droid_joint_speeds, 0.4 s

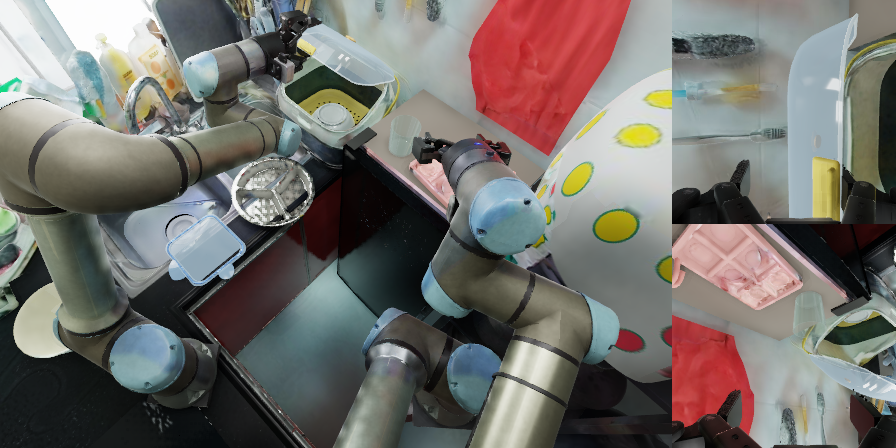R joints 65 -144 134 -136 -70 -13, 371 -231 443, 85 -1 -52, 1 100 0, 88. L joints 67 -67 102 -204 -109 -86, 711 48 390, 72 -66 -20, -15 13 -98, 67. Camera -107 -45 970, 48 2 -88, 6 -100 1

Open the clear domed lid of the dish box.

[0.00, 0.00, 0.00, 0.00, 0.00, 0.00, 0.00, -0.03, -0.01, -0.15, 0.19, 0.03, 0.01, 0.41]
